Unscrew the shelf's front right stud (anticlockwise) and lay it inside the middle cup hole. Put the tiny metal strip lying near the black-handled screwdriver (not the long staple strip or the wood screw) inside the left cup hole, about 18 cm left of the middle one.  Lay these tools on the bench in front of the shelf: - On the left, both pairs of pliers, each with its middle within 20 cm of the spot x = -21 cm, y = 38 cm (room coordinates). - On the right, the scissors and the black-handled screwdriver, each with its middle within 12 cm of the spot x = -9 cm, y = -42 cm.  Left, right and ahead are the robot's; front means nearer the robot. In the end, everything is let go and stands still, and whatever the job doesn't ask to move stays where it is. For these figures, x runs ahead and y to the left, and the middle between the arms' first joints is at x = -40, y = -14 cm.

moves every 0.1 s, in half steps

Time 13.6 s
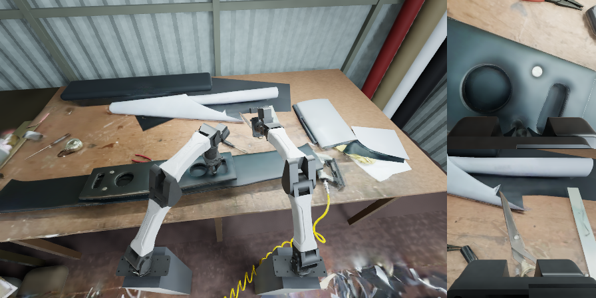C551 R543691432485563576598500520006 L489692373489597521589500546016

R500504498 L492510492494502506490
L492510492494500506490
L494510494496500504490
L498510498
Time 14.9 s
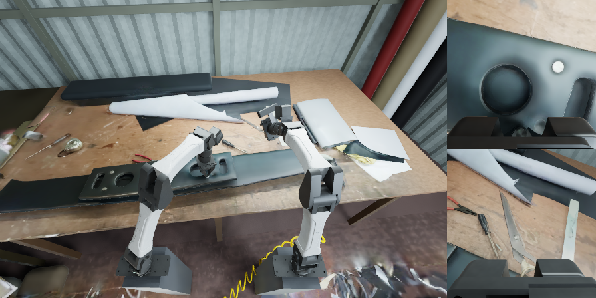C551 R554675412474566571587485547006 L480694368487598517593506537016

R573524337494416464494 L340434539540532490490
R568548329494414464494 L332452541540536492490
R564556327496412464494 L334468539540540494490
R560558324501412468494 L344488531534536495490
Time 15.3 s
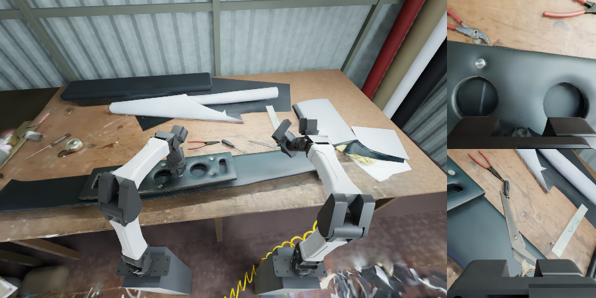C551 R571673383464571560557466575006 L446690366491596527597502526016

R556554326505410470494 L349500525530530495490
R551556332509416476494 L389522525518520497490
R549558340509422482494 L421542523508512496490
R540578372498442494494 L467554527500510498490
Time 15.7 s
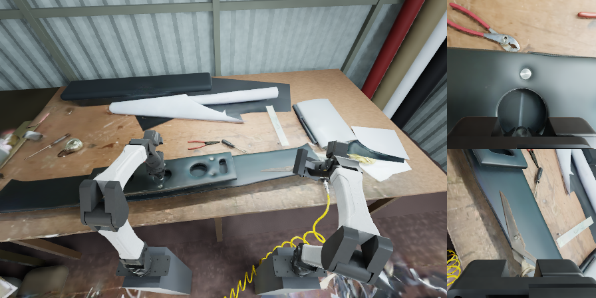C551 R586675358460574554525453584006 L425696365493596527598501521016

R530594403488458505494 L495566526492508498490
R500620444473470521494 L503566522490506498490
R482636465463478532494 L503552520494502498490
R469648479454486540494 L503526524
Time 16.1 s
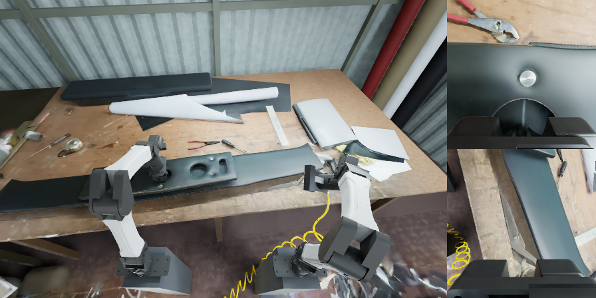C551 R592685351456578545515458589006 L425706365494598517598503518016

R467646477450492542494 L501512526508500496490
R469630477454496540494 L501504526508500496490
R471618479456498538494 L501504524508500498490
R471600481462500536494 L503500524510500498490
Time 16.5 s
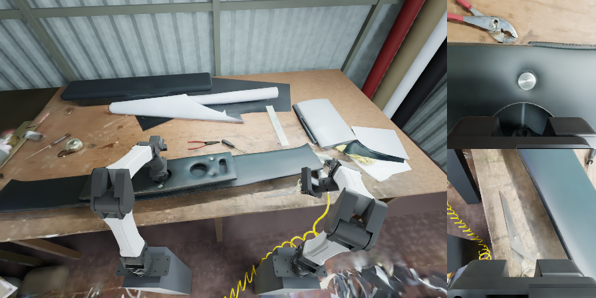C551 R591705349444579524517483597006 L425708365495599516598503518016

R473586485469500533494 L501498524510500498490
R476566491475502529494 L499498524510500498490
R480554495481502525494 L501498524510500498490
R480544495485502523494 L501498524510500498490
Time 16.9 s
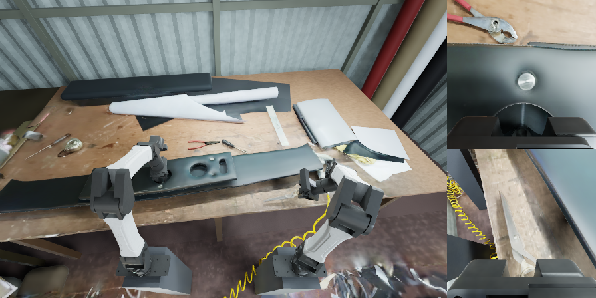C551 R590713348440578516517493598006 L425708365495599516598503518016

R478538493485502523494 L501498522510500498490
R478532491487502521494 L501498520508500498490
R478528491489502520494 L503498514506500498490
R476524489491502520494 L502498508
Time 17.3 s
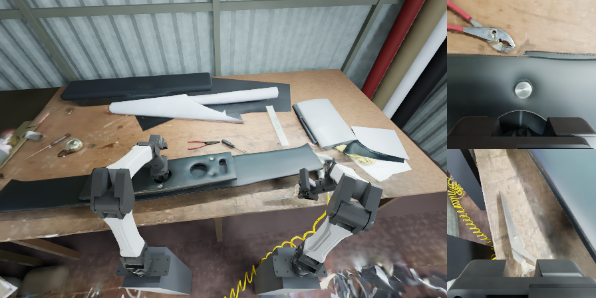C551 R591714348439578514517495598006 L426708368495598521598501517016

R476524489491502520494
R476524489491502520494 L498498494
R476524489491502520494 L500498492
R478522489491502518494 L500498492
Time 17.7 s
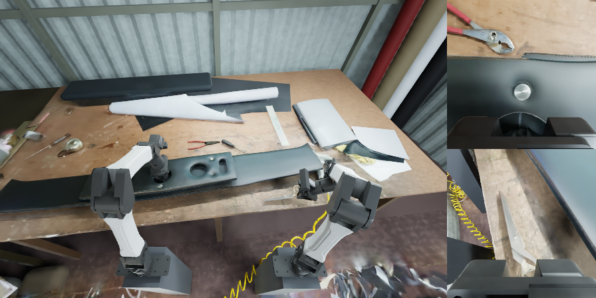C551 R589716348436576514518497598006 L426708369496598521598501517016

R484516489493502514494 L500498492
R488508489496502508494 L498498492
R492502490496502504494 L498498492
R494502490 L498498492
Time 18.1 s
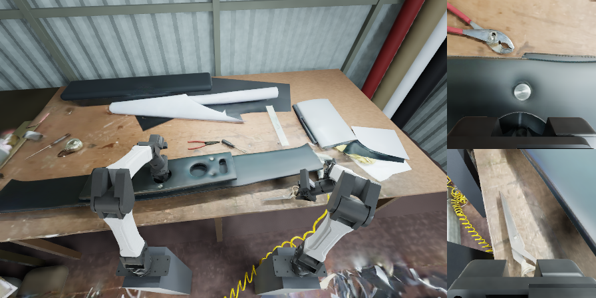C551 R588717349433573514518498598006 L426708369496598521598501517016

R494504490 L500498492
R495504488 L500498494
R496502490 L500498496
R496502494
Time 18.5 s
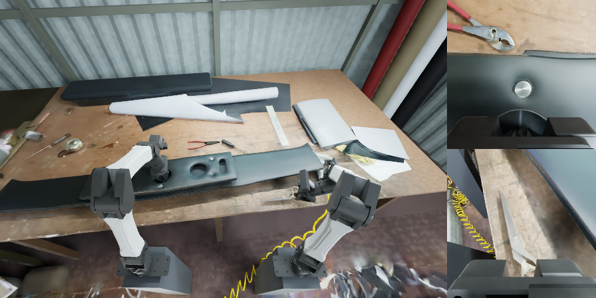C551 R588718348433573513519499598006 L426708368496598520598501517016

R498500496
hold
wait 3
R500496498498500500516 L498498502502500500514
R500496498500500500516 L498496502502500500509
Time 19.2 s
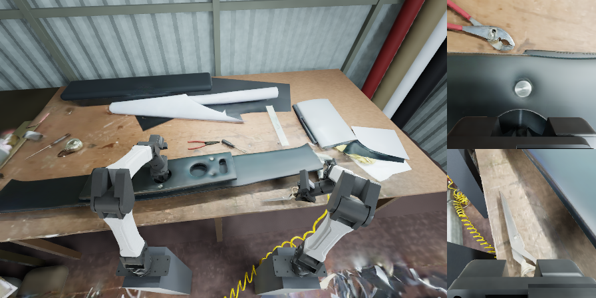C551 R587718347432572513519500598015 L426708368496598520598501517022

R502494500500500500515 L500496502502500500509
R504496502 L500496502502500500495
R508488504506498494500 L500486502504500500500
R510482506510498490500 L500476502508500500500
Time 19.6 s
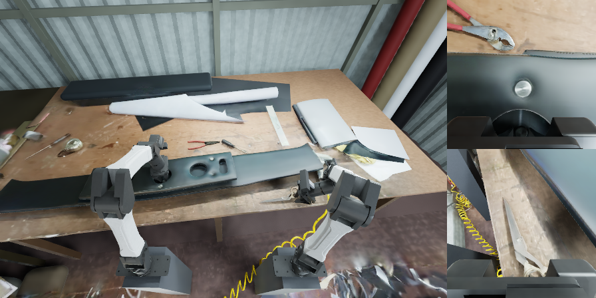C551 R587717346431571512519502598023 L426708368496598520598501517024

R510448508523500483500 L500440504520502501500
R512418509535500478500 L498406504530502499500
R513386523543512468500 L479378525540506502487
R515374533544524466500 L460374540544508504487
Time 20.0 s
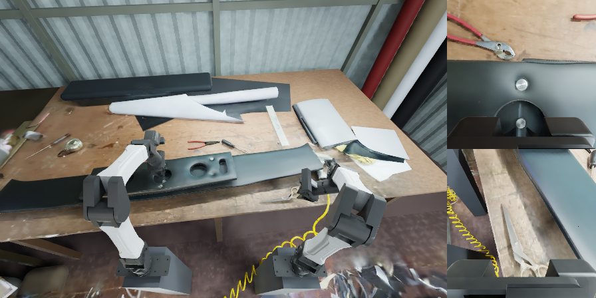C551 R587704347438574526522485596023 L425696370496594533599499516009

R492392556529544471521 L425410575536508508486
R471414579515558479521 L394446599526506509500
R438446601499568488522 L377486615516506511500
R423462615490578494509 L375526615506506510500
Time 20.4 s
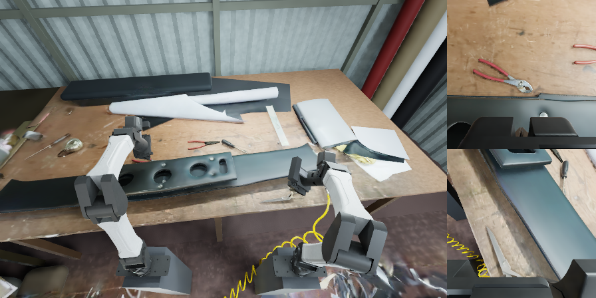C551 R574692353449577537537480591051 L408686387491588547598500517000

R414462632492586498507 L400558582488508505500
R411460650496590502500 L422564553476506501500
R407470656498594504500 L455556524464506494500
R403478654498594508500 L478550503456506490500
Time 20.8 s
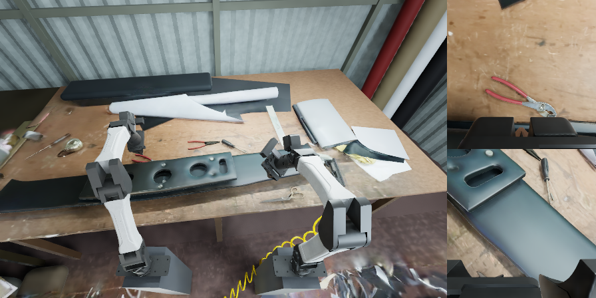C551 R556689367459582541560490579055 L395694399490591540598503517000

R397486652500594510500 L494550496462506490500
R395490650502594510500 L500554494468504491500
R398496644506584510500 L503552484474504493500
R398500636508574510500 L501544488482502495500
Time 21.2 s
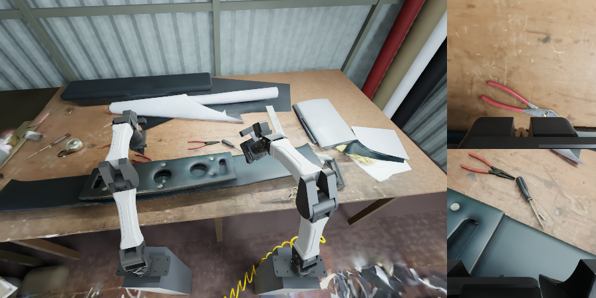C551 R533690389472583549586499550055 L393701403493596528599502516000

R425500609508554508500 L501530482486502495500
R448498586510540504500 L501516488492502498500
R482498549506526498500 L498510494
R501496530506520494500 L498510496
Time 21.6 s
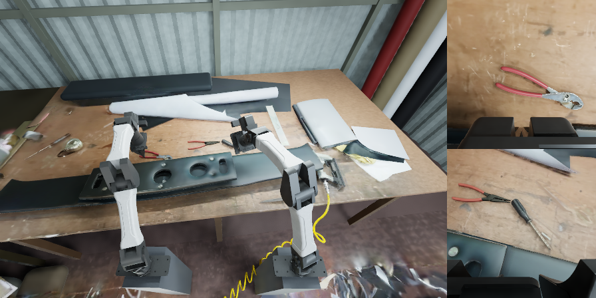C551 R522691400476581554593503536055 L394703402494597525599502516000

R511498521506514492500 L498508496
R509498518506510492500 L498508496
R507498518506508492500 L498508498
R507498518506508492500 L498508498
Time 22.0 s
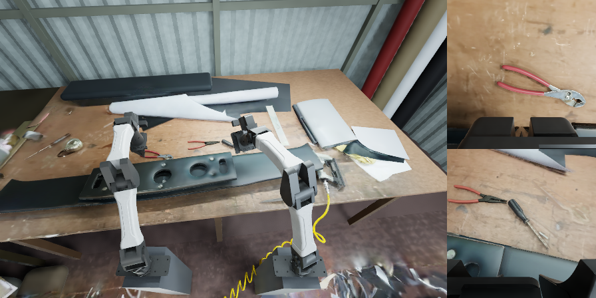C551 R523691401479581555594502533055 L394703401494597525599502515000

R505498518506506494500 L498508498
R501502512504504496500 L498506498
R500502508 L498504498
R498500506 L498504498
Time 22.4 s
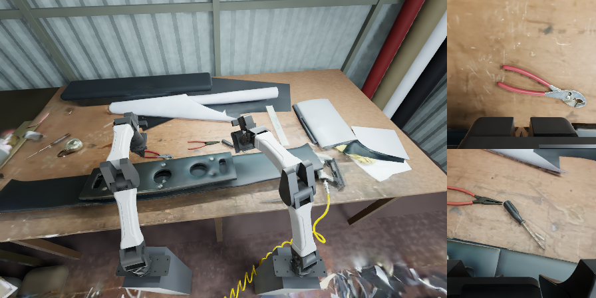C551 R524691402482581556595499531055 L393703401495597524599502515000

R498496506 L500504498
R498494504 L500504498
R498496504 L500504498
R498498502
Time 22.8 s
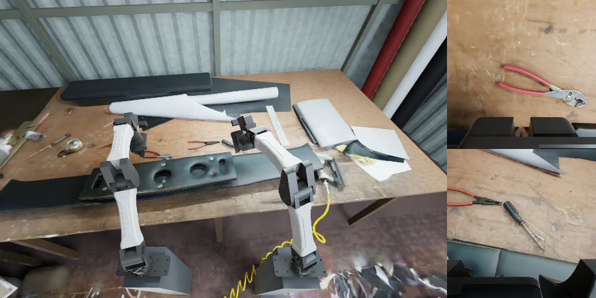C551 R524691402482580557595499531055 L393704401495597524599502515000

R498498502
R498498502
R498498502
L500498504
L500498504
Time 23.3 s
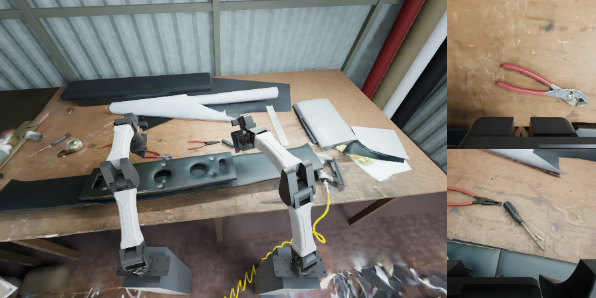C551 R524691402482580557595499531055 L393704401495597523599502515000

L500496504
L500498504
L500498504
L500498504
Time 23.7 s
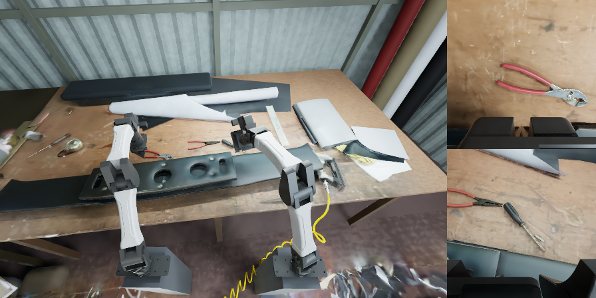C551 R524691403482580558595499531055 L393704401495597523599502515000

L500498504
L500496504
R480494537516490507500 L503496514506498500500
R459488574532480511500 L509494526510498500500
R439500613541472518500 L522492543518498501500
R428518637545464518500 L535490560524496501500
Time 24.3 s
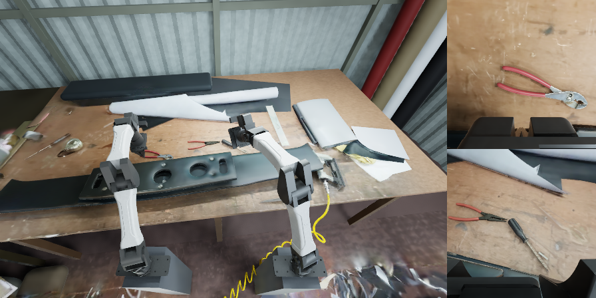C551 R518690413474570566593500537055 L393704403494596526599502515000

R424532645547462518500 L545494564524498501500
R428530645547462518500 L557496561522500501500
R449534624539470514504 L552498546516500501500
R465538607530476509500 L541502534512500501500
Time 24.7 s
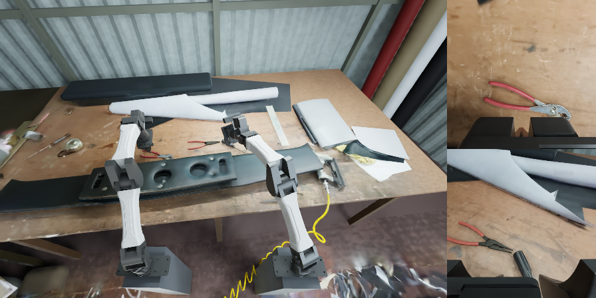C551 R507701433459556572587500549057 L401703410495594535599501513000

R483552561514484503500 L519504521506498500500
R495566530502488498500 L509504512
R502572504494492496500 L506504508
R502570500492492496500 L504502508
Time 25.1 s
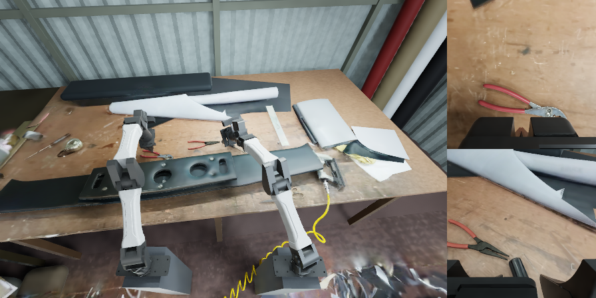C551 R506711437456555571585500552058 L402704411495593535599501513000

R504556502496494496500 L504500508
R504546502496494496500 L504500508
R504534502498494498500 L502500508
R504530502498494498500 L500500508
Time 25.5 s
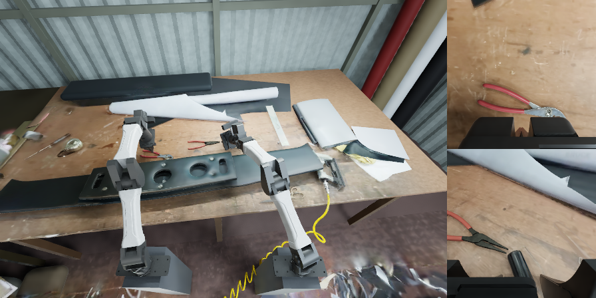C551 R506718436457558569585501552058 L403704411495593535599500514000

R504524504 L500498508
R504526504 L500496506
R506522504 L500496504
R506516504
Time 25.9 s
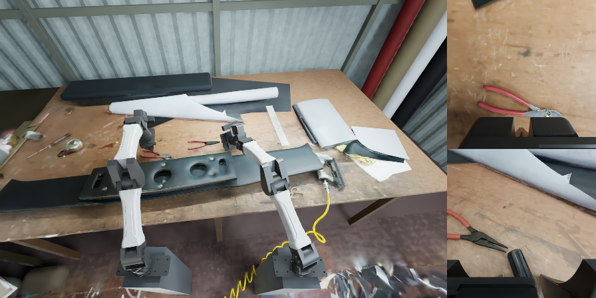C551 R506719436457558569585501553058 L402704412495593536599500515000

R506516502
R506516502
R506516502
R506518500
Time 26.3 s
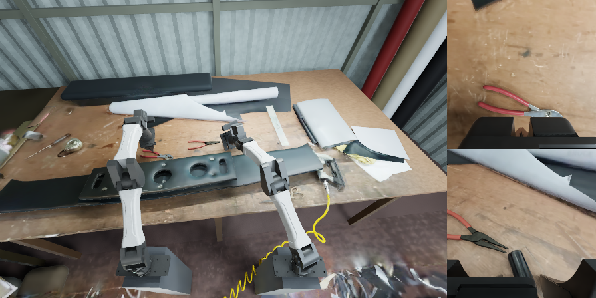C551 R505719436456558569585501553058 L402704412495593537599500515000

R508516500
R506514500
R506514500
R504514498
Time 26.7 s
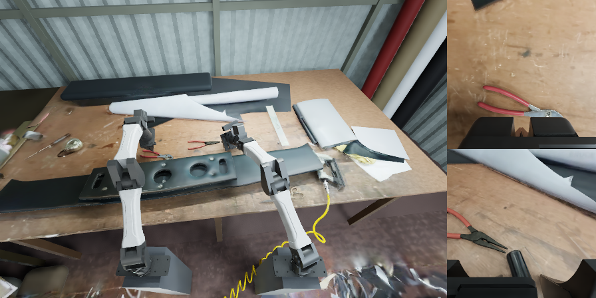C551 R506719437455557568583500555058 L403704412495593537599500515000

R504512498
R504512498
R502512498
R502512496
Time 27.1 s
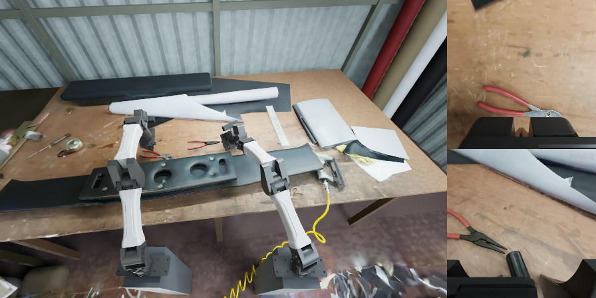C551 R506719437455557569583500555058 L403704412495593537599500515000

R502512494
R502512494
R504512494
R502512494496502498460 L500516498498500500500
R502512494496502498460 L502530496494500498500
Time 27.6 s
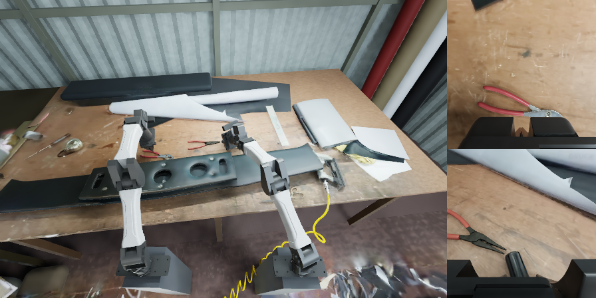C551 R506719438455557569583500555046 L402704412494593537599500515000

R502512494496502498460 L502556494488500497500
R504506490494502498475 L505580488482500497500
R505504488494502498477 L505588484480500497500
R505504488494502498477 L505576484482500497500
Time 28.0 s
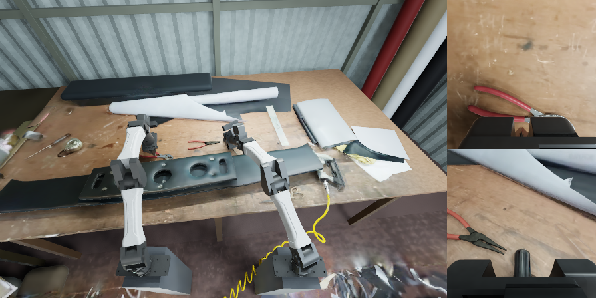C551 R506719438454556569583500555024 L403714411495595530599500515000

R505504488494502498477 L505550486488500497500
R505504488494502498490 L502536490492500498500
R502494492498502498490 L502526490494500498500
R500484494500500500490 L502526490492500498500
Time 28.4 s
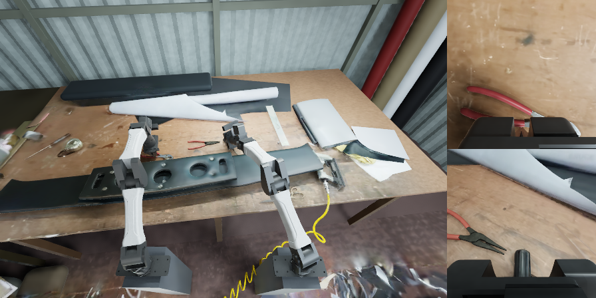C551 R506719438454556569583500555024 L403717411496596528599500515000

R496468504506500504490 L502528490492500498500
R489454514514500509490 L503526488492500498500
R483460521514500511490 L503522486492500498500
R477464527516500511490 L503522486492500498500
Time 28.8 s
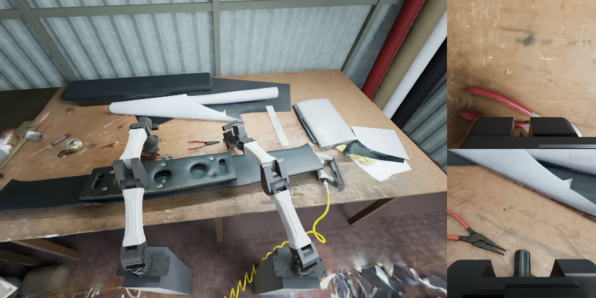C551 R506719438454556569583500555024 L403718411496596528599500515000

R472436535519500515490 L503522486492500498500
R468408543525500517490 L503522486492500498500
R472368535525500517490 L503522486492500498500
R477330525527500519490 L503522488492500498500
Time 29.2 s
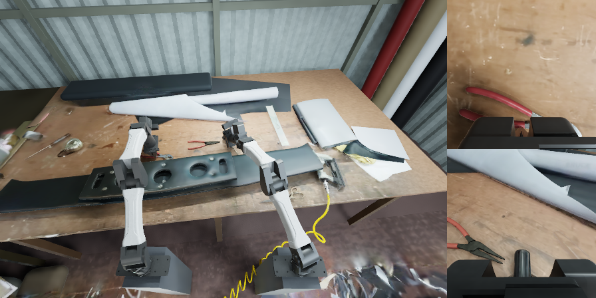C551 R504718441453553571584500555023 L403718411496596528599500515000

R481296515529500519490 L503520488492500498500
R486272507529498519490 L503520488492500500500
R486256509533498521490 L503520488494500500500
R485240513539498522490 L503520488494500498500
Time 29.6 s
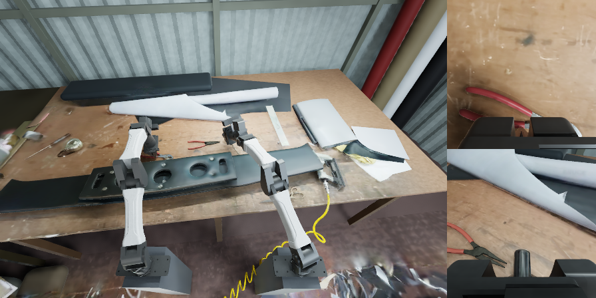C551 R504710441453551572584501554023 L403718411496596528599500515000

R485260515539498522490 L503520488492500498500
R485286513537498520490 L503520488492500500500
R486316509531498517490 L503520488492500500500
R488342507527498517490 L503520488492500498500
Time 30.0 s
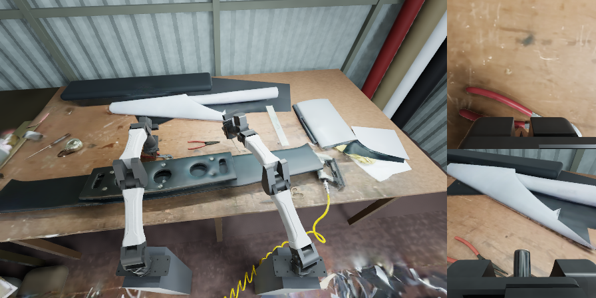C551 R504699442452546575584500554023 L403718411496596528599500515000

R488354505525498515490 L503520488492500498500
R488358505525498515490 L503520488492500498500
R490360506525498515490 L503520488492500500500
R490372506523498513490 L503520488492500500500
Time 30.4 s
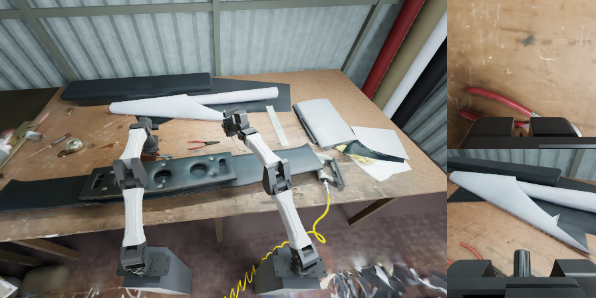C551 R503694442451543576584501554023 L403718411496596528599500515000

R492400506520498509490 L503520488492500498500
R494442508514498507490 L503520488492500498500
R498490506 L503520488492500500500
R500526502 L503520488492500500500
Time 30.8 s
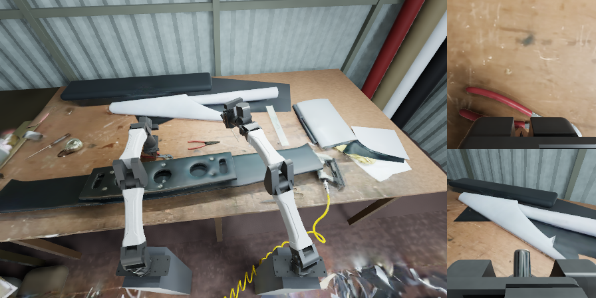C551 R502676444448531579583500555023 L403718411496596528599500515000

R502540500492500496490 L503520488492500498500
R502540500494500496490 L503520488492500498500
R502538500494500496490 L503520488492500500500
R502538500494500496490 L503518488492500500500
R502534500494500496490 L503520488492500498500
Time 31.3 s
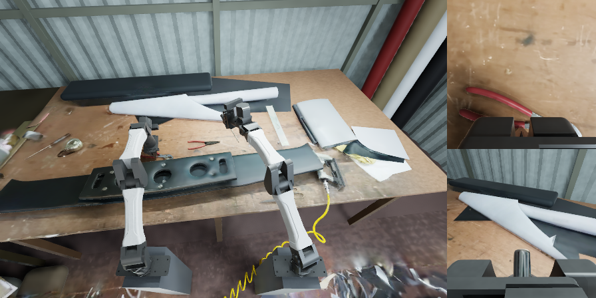C551 R502677444448531579583500555023 L403718411496596528599500515000

R502532500494500498490 L503520488492500498500
R502530500 L503520488492500500500
R502530500 L503520488492500500500
R502522502 L503520488492500498500
